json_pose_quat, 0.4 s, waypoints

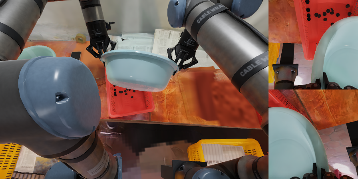R 412 -147 269, -53 33 -78, -42 -90 -10, 8. L 450 148 270, -60 -17 -78, 16 -98 10, 8. Camera 73 -13 761, 45 5 -89, 5 -100 -3
{"right": {"position": [0.412, -0.147, 0.269], "rotation": [0.118, -0.925, 0.187, 0.311], "gripper": 0.008}, "left": {"position": [0.450, 0.148, 0.270], "rotation": [0.073, 0.943, 0.058, -0.321], "gripper": 0.008}}

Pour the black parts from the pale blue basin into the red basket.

{"right": {"position": [0.412, -0.283, 0.260], "rotation": [0.133, -0.979, 0.152, -0.032], "gripper": 0.000}, "left": {"position": [0.451, 0.012, 0.262], "rotation": [0.132, 0.991, 0.011, 0.016], "gripper": 0.000}}
